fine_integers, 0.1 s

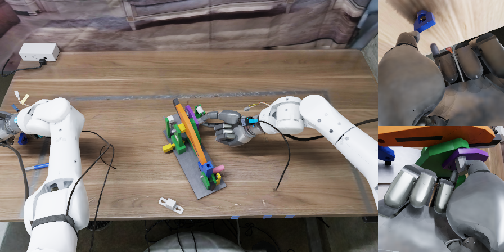R 587 -34 111, 20 98 -7, 4 6 100, 16, tips -39 -149 234, -39 -176 234, -14 -141 137, 7 -140 130, 21 -146 122. L 590 582 62, 16 9 -98, -23 97 6, 27, tips -59 152 219, -59 188 219, -25 149 131, -6 151 126, 10 156 118. Camera 37 28 877, 57 -1 -82, -3 -100 0
58732,-3362,11064,2605,21964,20621,1556,-3913,-14869,23352,-3851,-17590,23396,-1358,-14107,13678,700,-13977,13020,2083,-14630,12203,59043,58231,6247,-3300,29520,1123,2701,-5879,15217,21859,-5932,18816,21913,-2488,14939,13056,-584,15086,12567,1022,15590,11812

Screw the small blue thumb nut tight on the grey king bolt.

58734,-3364,11064,2595,21938,20629,0,-3934,-14827,23371,-3830,-17536,23378,-1361,-14111,13672,698,-13981,13014,2084,-14625,12208,58954,58404,4776,-3298,29504,1141,2580,-5888,15208,21863,-5936,18826,21915,-2488,14939,13056,-584,15086,12566,1022,15590,11812
